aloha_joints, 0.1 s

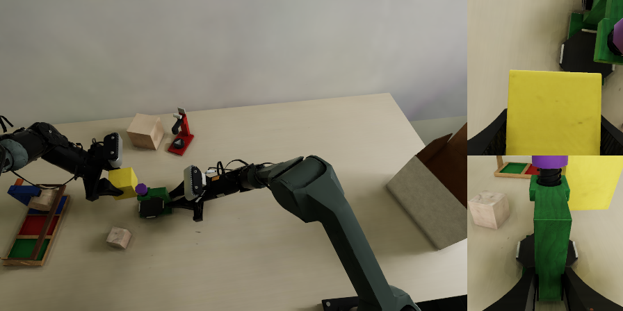R joints 30 148 -83 -77 -59 33, 343 110 36, -4 94 -34, 100 4 0, 22. L joints 5 116 -75 -28 57 102, 381 244 95, 4 -38 -92, -99 -14 1, 59. Camera 4 -34 723, 57 -5 -82, -9 -100 0
[0.083, 2.025, -1.306, -0.482, 0.995, 1.776, 0.59, 0.528, 2.580, -1.445, -1.340, -1.026, 0.579, 0.22]

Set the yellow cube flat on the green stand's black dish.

[0.121, 1.987, -1.098, -0.550, 0.930, 2.045, 0.45, 0.528, 2.580, -1.445, -1.340, -1.026, 0.579, 0.08]
